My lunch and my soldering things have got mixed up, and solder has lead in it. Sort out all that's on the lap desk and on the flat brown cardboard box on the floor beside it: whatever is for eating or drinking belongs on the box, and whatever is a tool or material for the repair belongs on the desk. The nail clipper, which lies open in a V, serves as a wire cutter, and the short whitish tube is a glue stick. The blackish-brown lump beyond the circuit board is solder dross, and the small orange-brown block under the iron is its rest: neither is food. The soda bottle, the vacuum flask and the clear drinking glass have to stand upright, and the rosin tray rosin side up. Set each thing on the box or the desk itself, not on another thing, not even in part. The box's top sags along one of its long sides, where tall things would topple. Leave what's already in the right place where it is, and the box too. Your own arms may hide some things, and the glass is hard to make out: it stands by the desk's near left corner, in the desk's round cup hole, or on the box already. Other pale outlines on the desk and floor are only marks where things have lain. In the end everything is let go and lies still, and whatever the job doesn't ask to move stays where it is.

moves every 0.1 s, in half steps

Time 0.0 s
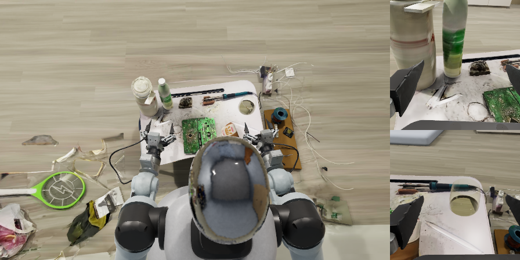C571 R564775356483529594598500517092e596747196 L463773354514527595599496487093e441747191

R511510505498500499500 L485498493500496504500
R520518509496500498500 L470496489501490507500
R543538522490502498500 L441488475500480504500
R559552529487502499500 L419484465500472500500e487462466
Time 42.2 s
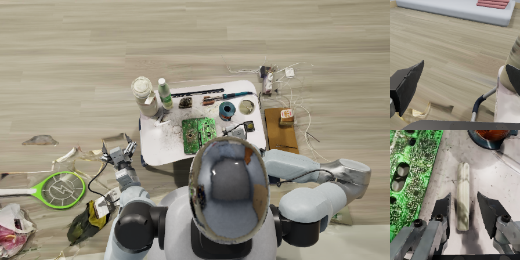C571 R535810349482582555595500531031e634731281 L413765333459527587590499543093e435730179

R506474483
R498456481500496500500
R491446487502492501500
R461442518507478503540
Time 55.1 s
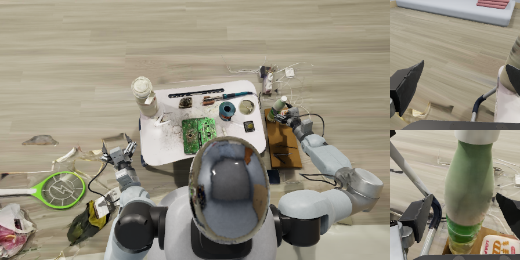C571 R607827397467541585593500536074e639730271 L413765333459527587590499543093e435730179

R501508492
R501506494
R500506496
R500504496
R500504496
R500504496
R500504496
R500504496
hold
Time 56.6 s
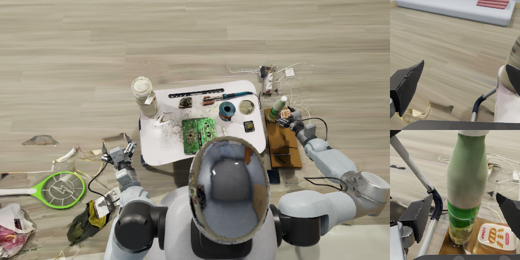C571 R610824390467542585593500536074e643725266 L413765333459527587590499543093e435730179

R525482439495492498500
R522498446489484495500
R530520454483474490460
R535534457477466487460
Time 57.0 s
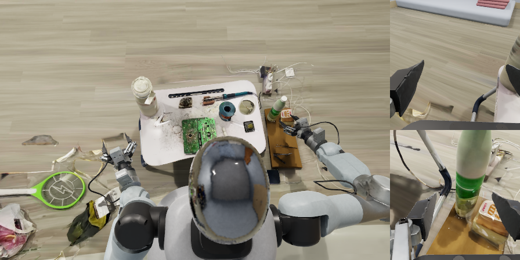C571 R614827377456552573586501551056e647718264 L413765333459527587590499543093e435730179

R550532463479464484460
R555530461480464480475
R553532460481464478487
R548532462481464478495
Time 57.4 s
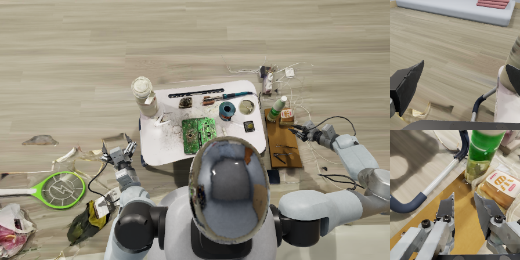C571 R622834366447569549568500573023e646717269 L413765333459527587590499543093e435730179

R546534466482464477500
R544534465484464477500
R538536465487464476500e481516531
R536540464488464473500
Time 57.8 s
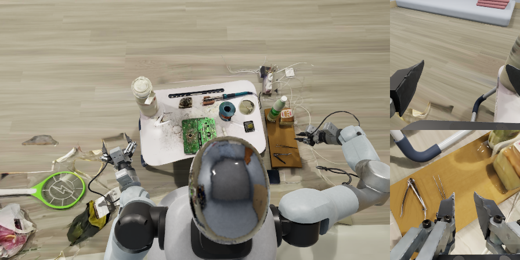C571 R630843356451583524545500589023e643719275 L413765333459527587590499543093e435730179

R526540468492464474500
R520542465492464474500
R515540467494470480500
R511532476497474483500
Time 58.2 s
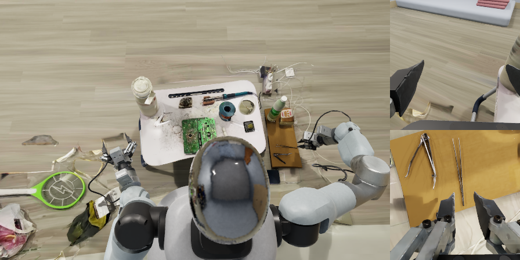C571 R635852347462592508522500598023e641720280 L413765333459527587590499543093e435730179

R508522486499482488500
R501512494501488494500
R497504501502494496500
R496498505
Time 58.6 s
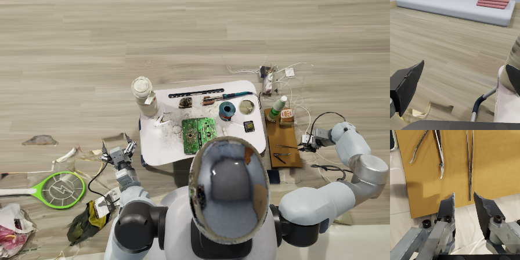C571 R636855345466594505514500599023e641720280 L413765333459527587590499543093e435730179

R499496506
R502498505
R501498507
R499498506
R499498506
R499498506
R499498506
R499498506
R499498506
R498498504
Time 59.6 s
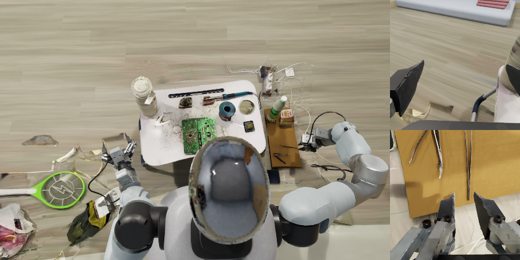C571 R636855345466594505515500599023e641720281 L413765333459527587590499543093e435730179

hold
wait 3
R502508510500498500500
R502516519500496500500
R494536517
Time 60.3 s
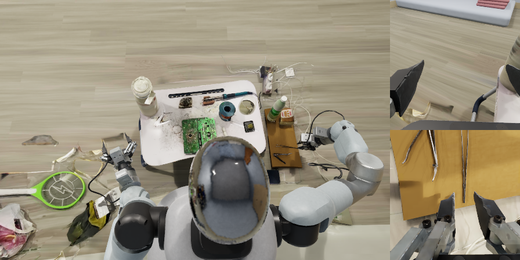C571 R635857348465594505513499599023e638723283 L413765333459527587590499543093e435730179

R490550508
R487552501
R489546495
R495532496
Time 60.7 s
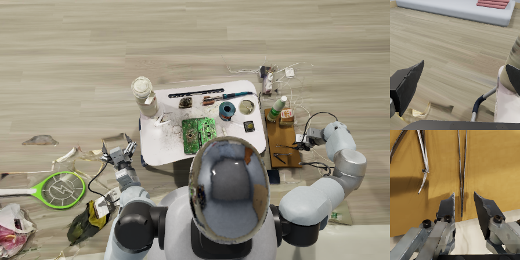C571 R632866349465594505512499599023e631730288 L413765333459527587590499543093e435730179

R498524495
R502514495
R501506494
R502502496
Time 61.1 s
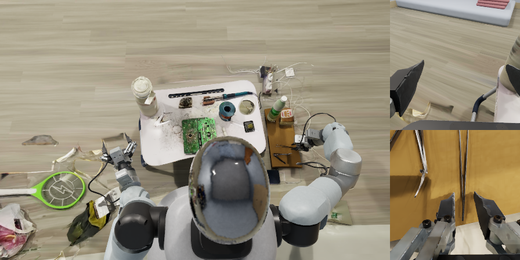C571 R632868349466594505513499599023e628732289 L413765333459527587590499543093e435730179

R500504496
R500504496
R500502496
R500502496
R500502496
R500502496
R500502496
R500502496
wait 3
R501504498498498499490
R501506498500498500490
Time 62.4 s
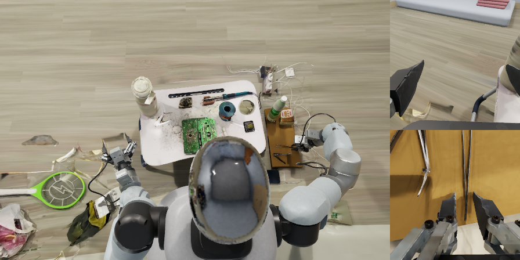C571 R632868348466594504512500599018e628733289 L413765333459527587590499543093e435730179

R501504503500500500480
R501502503500500500484
R499500502500500500492
hold
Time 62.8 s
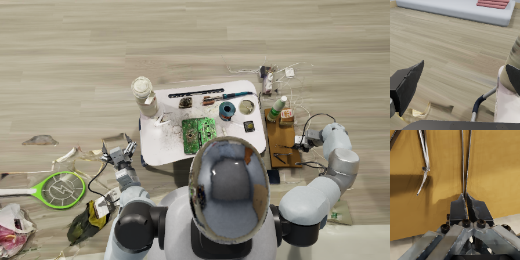C571 R632869348466594504512500599004e627733290 L413765333459527587590499543093e435730179

hold
hold
R498484504
R498468504
